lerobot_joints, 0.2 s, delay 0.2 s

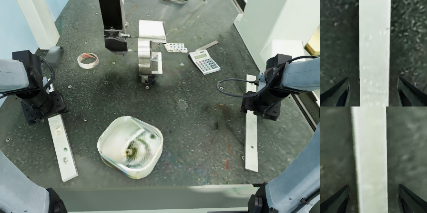R joints -17 101 56 -27 1 3, 345 -339 16, 29 -11 -95, -34 -94 0, 63. L joints 17 96 53 -28 -3 -10, 331 340 28, 29 15 -94, 45 -89 0, 63. Camera -66 21 553, 63 -5 -77, -3 -100 4
{"right_j1.pos": -16.9, "right_j2.pos": 100.8, "right_j3.pos": 55.8, "right_j4.pos": -26.5, "right_j5.pos": 1.1, "right_j6.pos": 2.7, "right_grip.pos": 64, "left_j1.pos": 17.3, "left_j2.pos": 96.2, "left_j3.pos": 53.4, "left_j4.pos": -28.0, "left_j5.pos": -3.3, "left_j6.pos": -9.5, "left_grip.pos": 64}

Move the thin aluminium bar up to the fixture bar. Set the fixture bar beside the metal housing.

{"right_j1.pos": -17.0, "right_j2.pos": 101.0, "right_j3.pos": 55.7, "right_j4.pos": -25.8, "right_j5.pos": 0.3, "right_j6.pos": 1.7, "right_grip.pos": 63, "left_j1.pos": 17.2, "left_j2.pos": 96.4, "left_j3.pos": 51.4, "left_j4.pos": -26.6, "left_j5.pos": -2.6, "left_j6.pos": -8.6, "left_grip.pos": 63}
